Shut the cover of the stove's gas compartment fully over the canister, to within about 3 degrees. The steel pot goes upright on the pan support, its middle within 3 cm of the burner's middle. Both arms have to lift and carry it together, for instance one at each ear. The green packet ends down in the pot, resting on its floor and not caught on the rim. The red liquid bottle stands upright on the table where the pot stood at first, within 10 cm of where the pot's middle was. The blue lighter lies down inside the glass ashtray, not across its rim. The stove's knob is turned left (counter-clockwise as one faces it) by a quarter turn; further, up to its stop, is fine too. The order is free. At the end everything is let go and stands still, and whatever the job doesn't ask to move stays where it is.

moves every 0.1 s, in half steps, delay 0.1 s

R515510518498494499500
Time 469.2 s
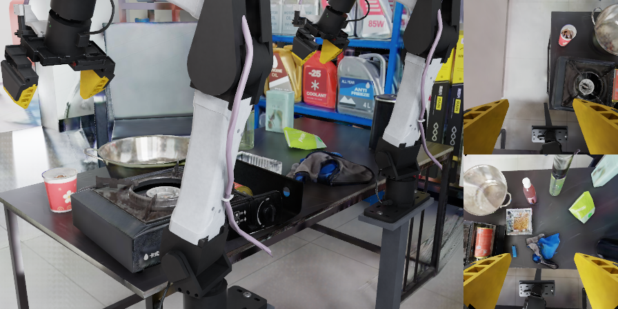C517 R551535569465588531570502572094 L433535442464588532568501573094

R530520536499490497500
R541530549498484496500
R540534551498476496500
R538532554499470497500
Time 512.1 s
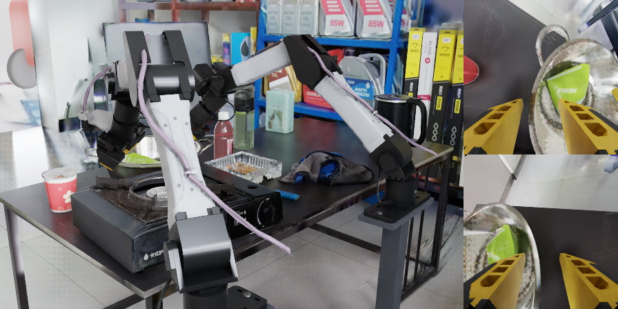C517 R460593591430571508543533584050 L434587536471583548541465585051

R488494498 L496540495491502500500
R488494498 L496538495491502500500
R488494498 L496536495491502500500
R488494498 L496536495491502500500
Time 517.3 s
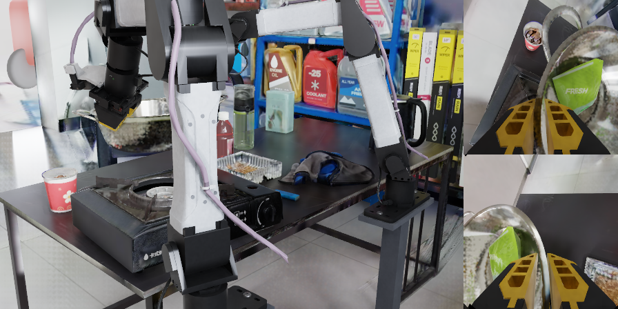C517 R467557544432574503542534584012 L445556489475588540539471587010

R528466419509508508490 L513472420510504510491
R526470418508506509490 L514474418510502510491
R526474418508506509490 L515476417510502510491
R528478419507506508490 L516480419508502509491
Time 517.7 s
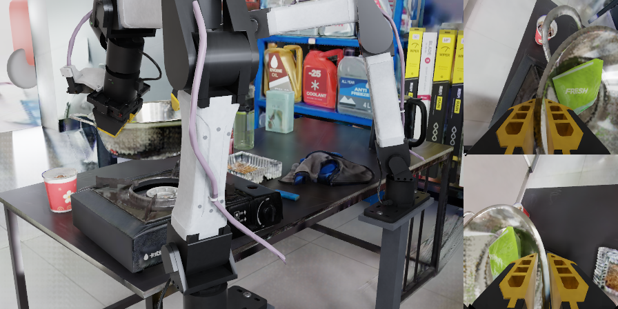C517 R470556528432573504542534585012 L448556473475587541540470587010

R528482422508508507490 L517484422509502508491
R521482450508508507490 L510484450509504508491
R518498464508508507490 L506500465509504508491
R518512473508508507490 L503514474508504509491
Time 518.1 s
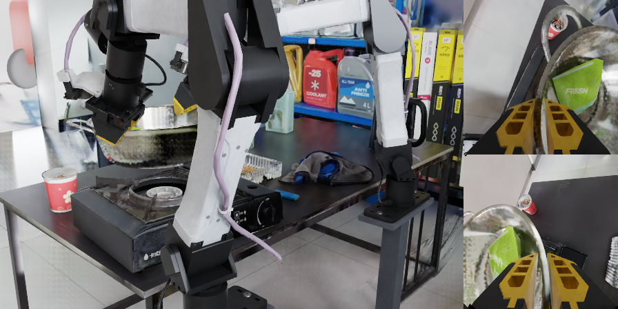C517 R472556516432573505541533585012 L451556461474587542540470587010

R519522471508506507490 L505522471507502508491
R516506484508506507490 L503508483508502509491
R513498494508508507490 L501502494511502509491
R511498501509508508490 L497502501510502510491
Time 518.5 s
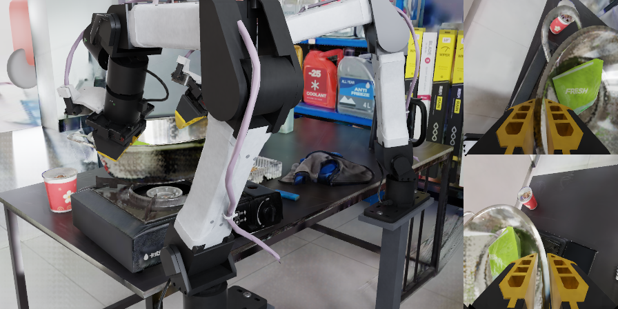C517 R474562511432573504541533585012 L452562457475588541539471587010

R510502499508506507490 L498504499510502510491
R510502499508506507490 L498502499508502509491
R510500499507506508490 L497500498508502509491
R510500499507506508490 L497500498508502509491
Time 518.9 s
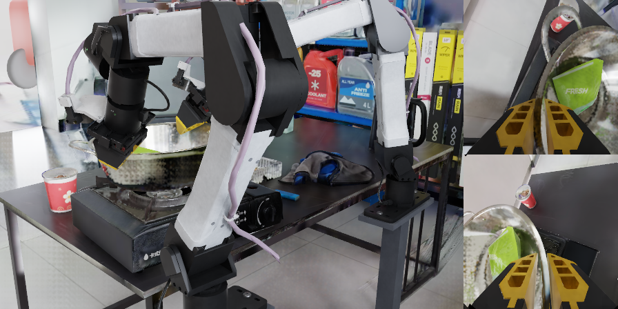C517 R474565511432573505541533585013 L452565456474587542540470587010

R513504498506506506490 L498504496508502507491
R513508498505506503490 L500508496506502506491
R512506500503506502490 L502506497505502503491
R514506499503506502490 L502506497
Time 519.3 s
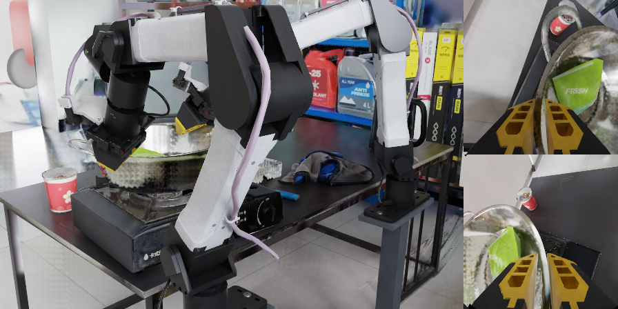C517 R473565511430571507541533585013 L451565456472586543541470586010

R513506501 L503504499
R513506501 L504504498
R513504501 L504504498
R513504501 L504504498
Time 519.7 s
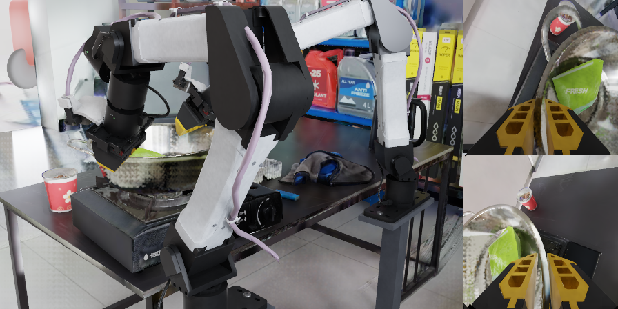C517 R473566511429570507541533585013 L451566456472585544541470586010

R511504501 L504504498
R510504503
R507504504
R504504505
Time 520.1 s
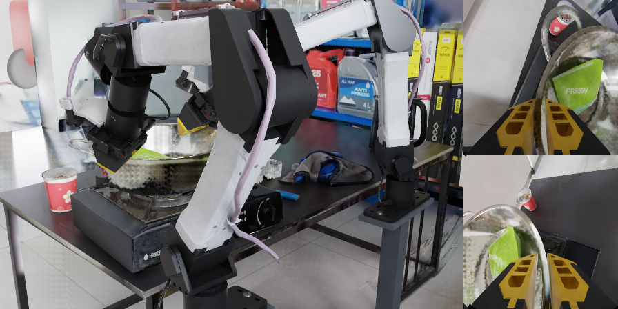C517 R475566510429570509542532585013 L452566456472585545543469585010

R502504504
R502504504
R502504504
R502504504
R502504504
R500504504
R501504503
hold
hold
R501504503
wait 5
R500504500499500497539 L498500499500498500540
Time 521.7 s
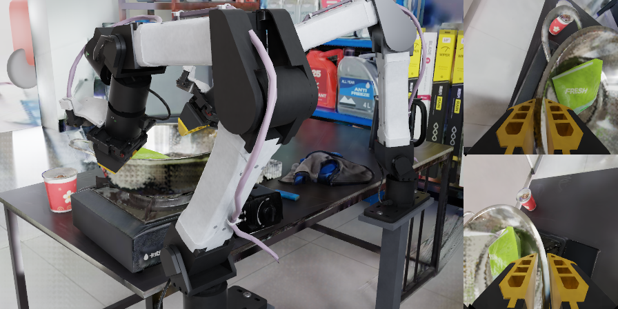C517 R475566510429570509542532585013 L452566456472585546543468585010

R500502500499500497539 L500500500500498500540
R496498495499496502526 L499498502500502504528
R488490484495490504500 L498494503498510508500
R489492482494490503500 L500494504498512508500
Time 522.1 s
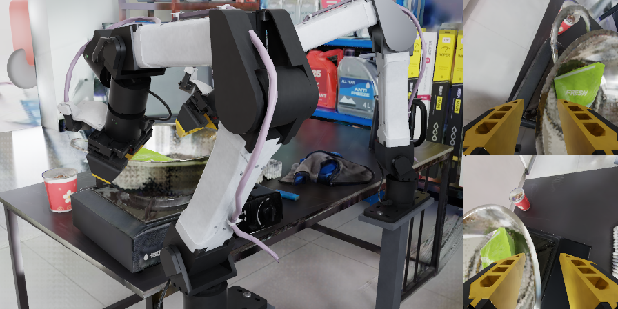C517 R476567512431571514547529584050 L452567455473585545536466587049

R491492483494490503500 L500492504498512508500
R491492483495490504500 L500492504498510508500
R498464487496492502500 L500466500499508506500
R505442491499494502500 L504440498500504504500
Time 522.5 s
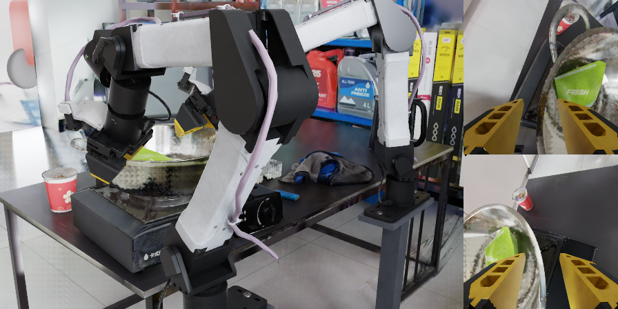C517 R476567511430571511545531584050 L452567455472585545538467586049

R507412495 L503408499504504505500
R505390496500498509500 L498396503508502507500
R519386506501498507500 L507404504504512509500
R529386514500500504500 L515416506502522513500
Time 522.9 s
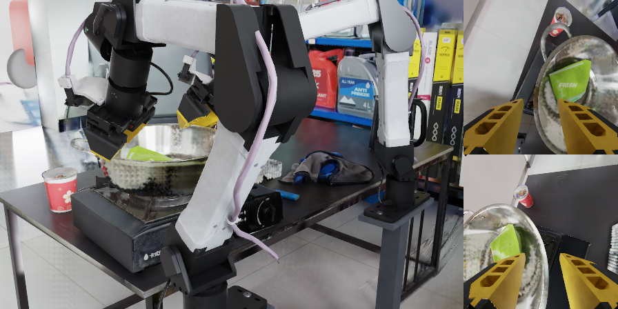C517 R478562510434575510545529584050 L453557453473586543540469586049

R544404532500500500500 L523438508500536516500
R551420548500502496500 L529454514498546520500
R563446552500502491500 L536468514497552521500
R564460546500500488500 L542470515500554521500
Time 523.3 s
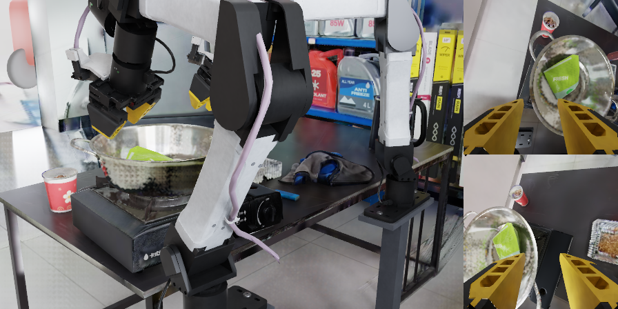C517 R486552516442581510549525583050 L456548453474585545556475579049

R566480533500498488500 L546470512500556521500
R565490523500498491500 L549470512500556521500
R569508512501498489500 L551472511500556521500
R577530507502500485500 L552476509502556522500
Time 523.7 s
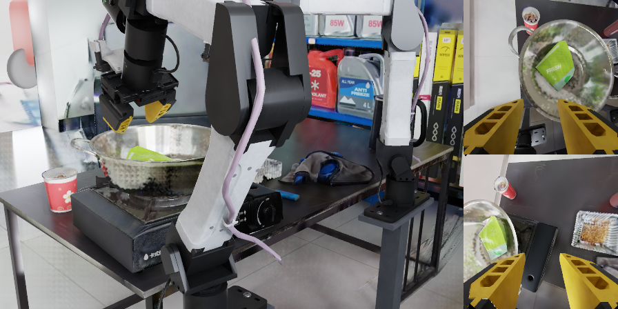C517 R494552522450586511553521582050 L461547454478585548575484564049

R575542506501500482500 L555478508502556522500
R575544506501502482500 L557482505500554521500
R576542509500502484500 L558492503498554520500
R576542509500502484500 L555496501496552519500
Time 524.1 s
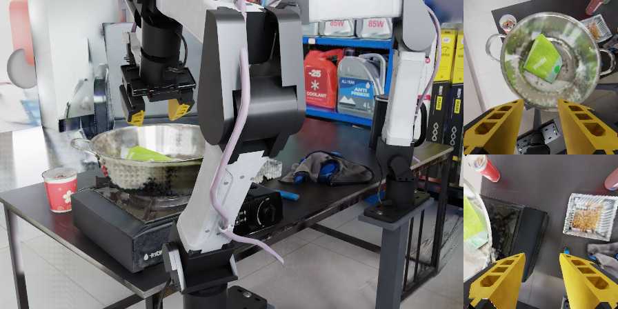C517 R507561523461591511555514582050 L471545455484584552593494537049

R576542509500502484500 L555502497495550520500
R575544506501500482500 L554506494494550519500
R575544506501500482500 L554510494493550521500
R574546508501500482500 L551512495493548521500
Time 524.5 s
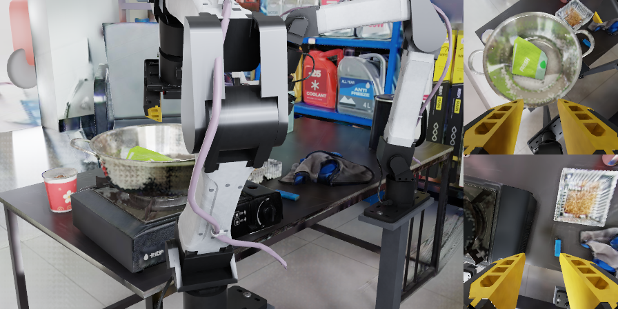C517 R518570524471595511558508581050 L480545455491583555599505510049

R571548508502502485500 L551514495491548520500
R569552507502502485500 L551514492491546520500
R558558508502500488500 L550512494491548520500
R542558508502500492500 L547512494494544519500
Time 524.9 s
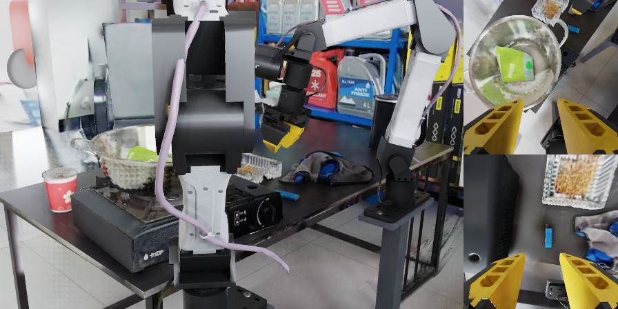C517 R529580524482598510559503580050 L489546455497585553597515482049

R528540507503500495500 L532510495494532515500
R520534505 L527512497493526512500
R510532506 L523512497493524512500
R510536506 L524510498494522510500
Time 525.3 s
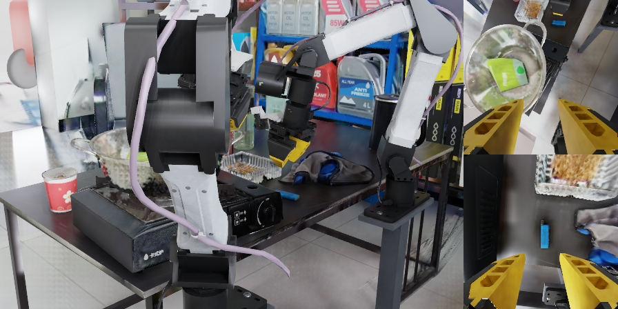C517 R532588525485598510559501580050 L494547454500586552590522464049

R511532504 L523510497495520509500
R511524504 L515508497496514507500
R511514504 L515508497496514507500
R509508505 L518510496495516509500
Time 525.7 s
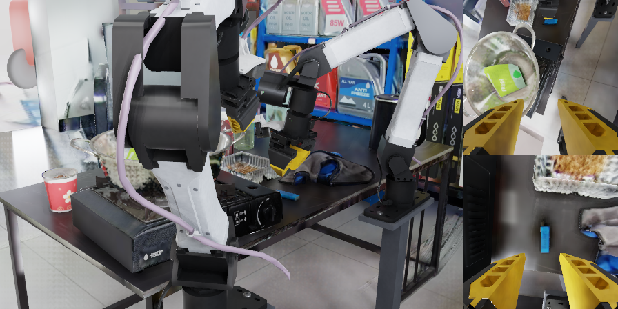C517 R532592525484598510559502580050 L497547454501586551585526454049

R509506505 L520512497493518508500
R509504505 L518512496493516508500
R509506505 L518510496495516509500
R509504505 L515508497495514509500
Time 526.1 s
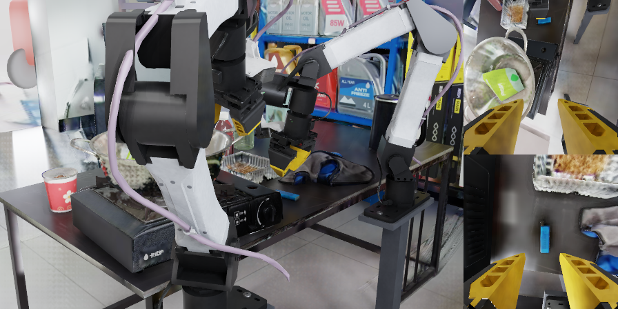C517 R533592525484598510559502580050 L500548454502587549580528446049

R506504506 L510506499497508505500
R503500506 L505506499
R501500505 L504504498
L504504498
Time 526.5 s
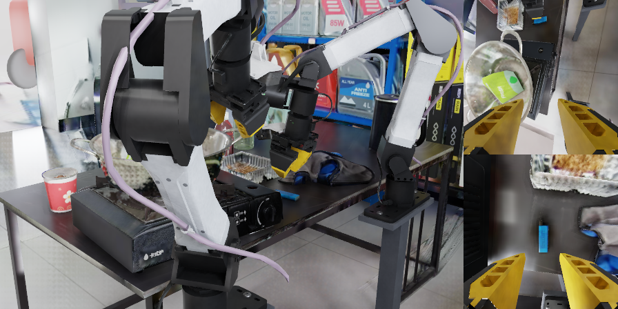C517 R533593525485598510559501580050 L501549454502588548576530443049

L504504498
L504504498
L504504498
L502504497
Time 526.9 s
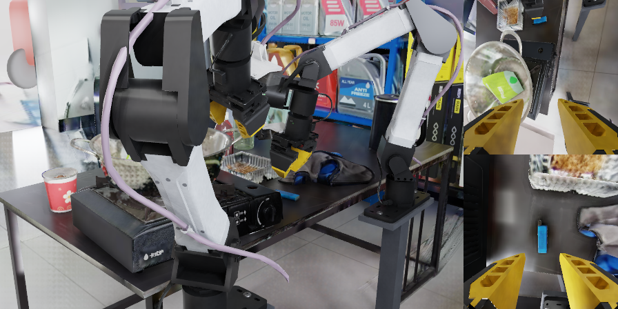C517 R534593525485598511559500580050 L502549454502588548576530442049

L501502498
hold
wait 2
R496516502
R492534507
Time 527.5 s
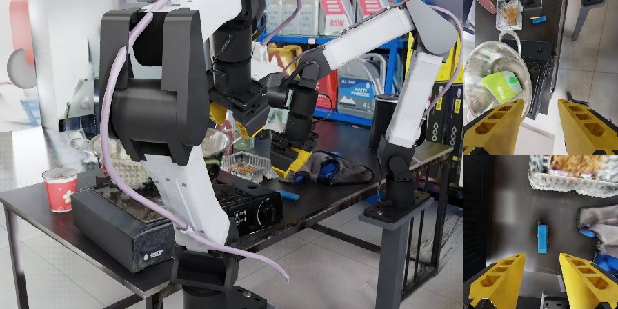C517 R533593526484598511559500580050 L502549454502588548576530442049

R497532505
R501538503499500495500
R499536502
R502538501
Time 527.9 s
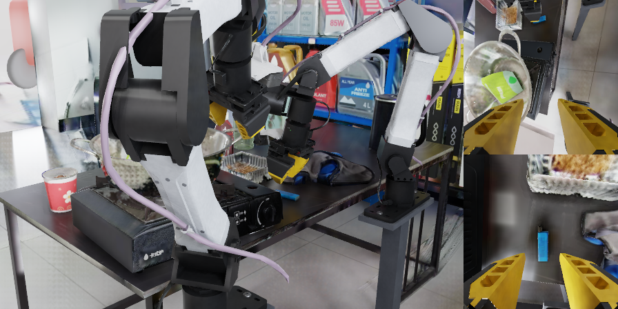C517 R531598527482598512560501580050 L502549454502588547576530442049

R505528499499500495500
R504524498
R501522498
R504524498
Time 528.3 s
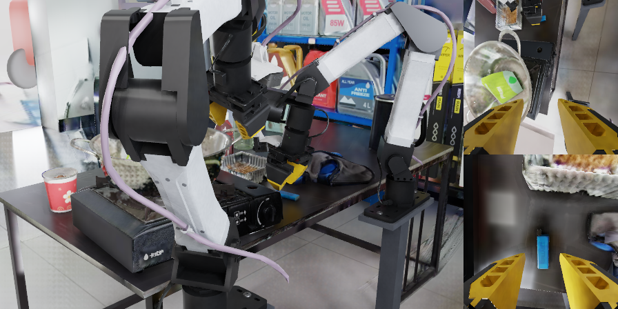C517 R531601527483598512560501580050 L502549454502588547576530442049

R505524499
R504524498
R504522498
R505516499
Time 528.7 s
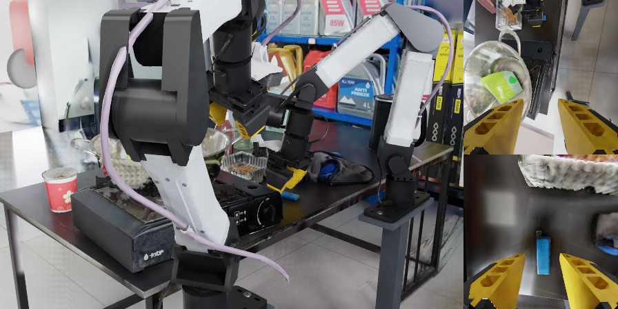C517 R531605527483598512560501580050 L502549454502588547576530442049

R504510498
R504508498
R503506499
R504506498
R501506498
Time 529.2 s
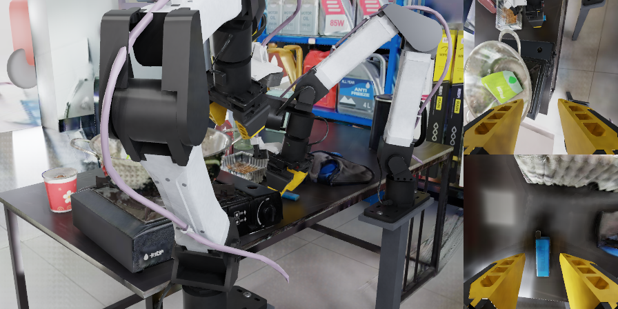C517 R532606527483598512560501580050 L502549454502588547576530442049

hold
hold
hold
hold
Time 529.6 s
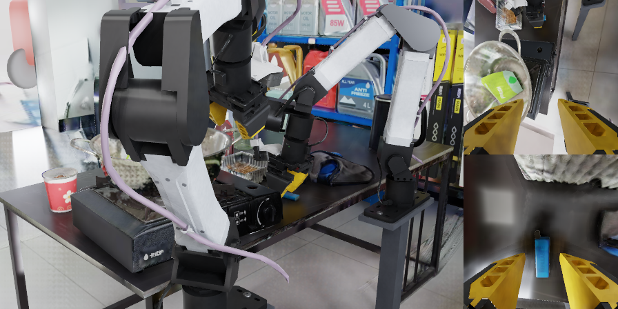C517 R532607527485598512560500580050 L502549454502588547576530442049

R498498499500500500460
R498498499500500500460
R498498499500500500471
R498498499500500500482
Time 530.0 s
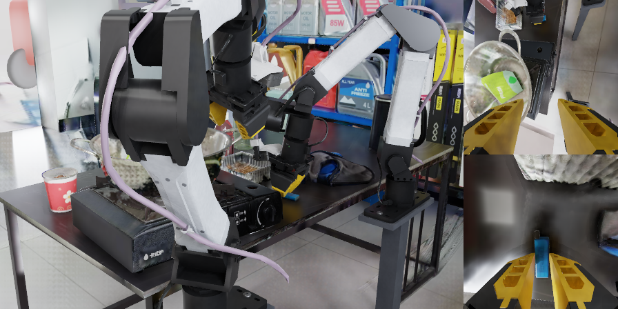C517 R532607527485598512560500580019 L502549454502588547576530442049

R498498499500500500482
R498498499500500500482
R495474504
R491448511
R481422517
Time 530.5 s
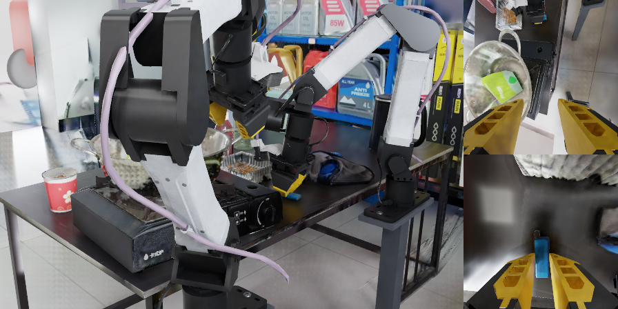C517 R534606527488599511560498580020 L502549454502588547576530442049

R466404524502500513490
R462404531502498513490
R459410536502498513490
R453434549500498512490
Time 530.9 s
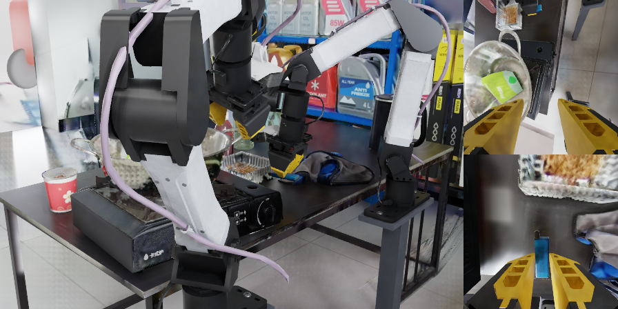C517 R532595530490599511561497579019 L502549454502588547576530442049

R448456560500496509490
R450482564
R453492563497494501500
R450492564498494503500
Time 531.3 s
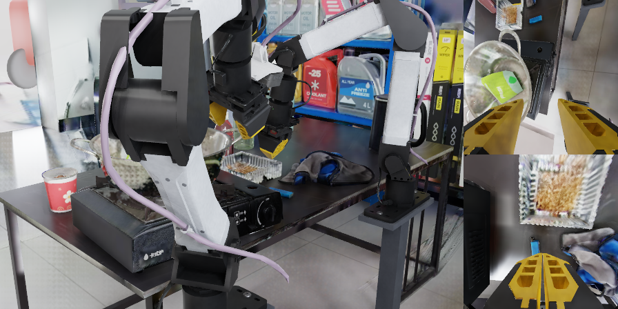C517 R524588541487598513562498578000 L502549454502588547576530442049

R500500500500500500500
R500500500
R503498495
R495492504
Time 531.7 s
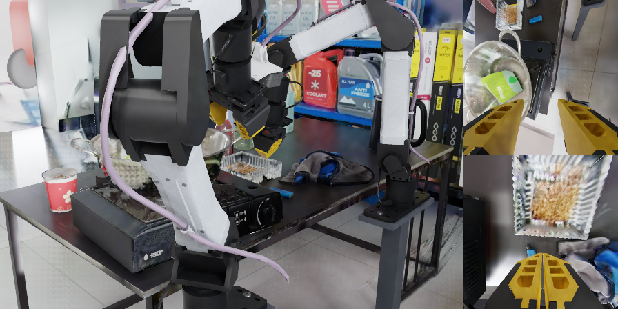C517 R522589545489599513562497579000 L502549454502588547576530442049

R495492501
R502504485500500504540
R510516466499500506540
R521530450499500506530
R526530439498500508507
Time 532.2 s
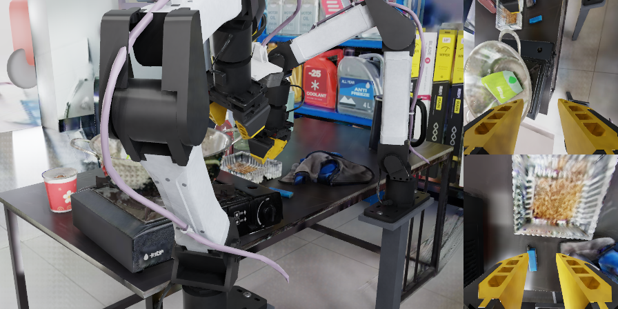C517 R523592543488599512561497579041 L502549454502588547576530442049

R524528442498502508500
R521528450498502508500
R516520463499504506500
R511520476499504506500
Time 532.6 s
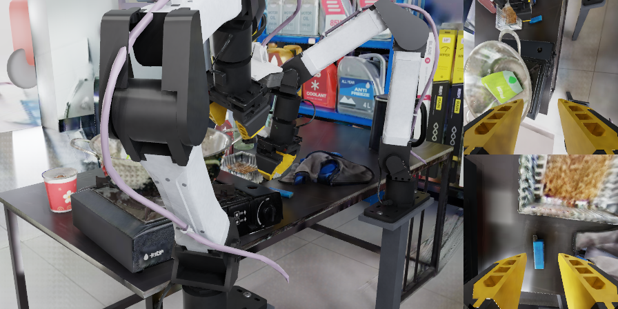C517 R527599534486598511559499580046 L502549454502588547576530442049

R504518484499504506500
R504520489
R504512489
R503512490
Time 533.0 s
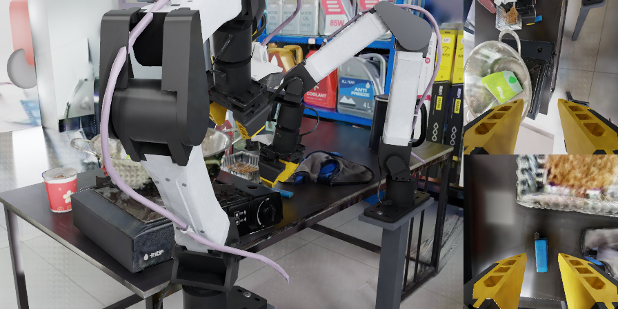C517 R527602532485598512560500580046 L502549454502588547576530442049

R502514492
R501518494
R504522493
R507524492
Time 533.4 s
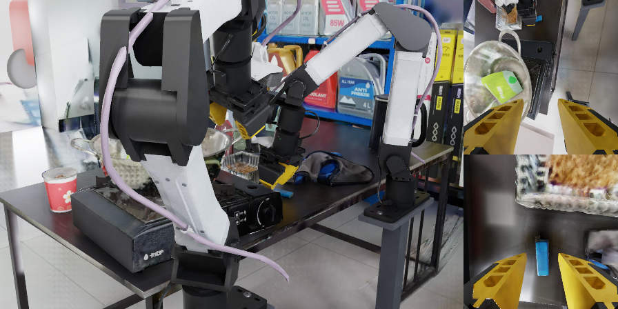C517 R527603532483598512560501580046 L502549454502588547576530442049

R507522492
R504514493
R504510493
R504506493
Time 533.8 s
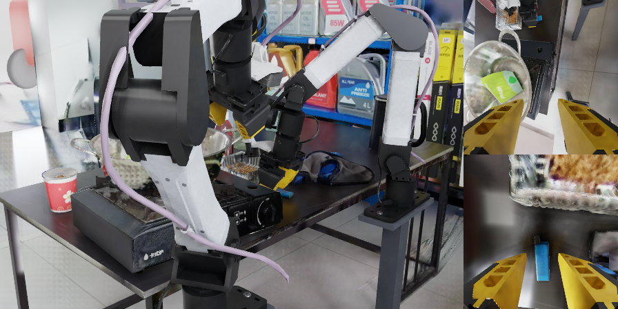C517 R527606532483598512560501580046 L502549454502588547576530442049

R504506493
R504506493
R504506493
R504504493
R502502497
hold
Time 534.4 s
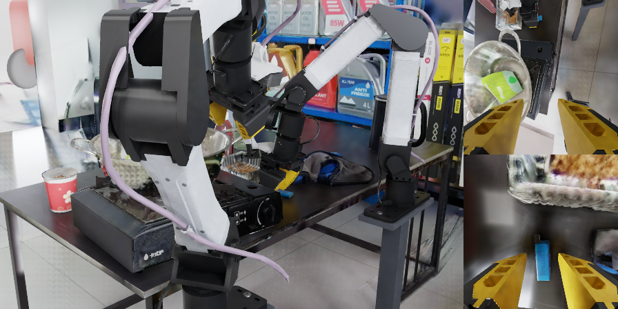C517 R528607532484598512561501580046 L502549454502588547576530442049

hold
hold
R501504498
R501510498
R502508497
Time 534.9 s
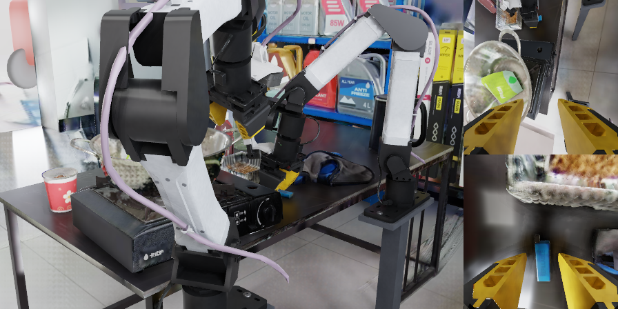C517 R528607531483598512561501579046 L502549454502588547576530442049

R502504497
hold
hold
hold
R500502500500500500460
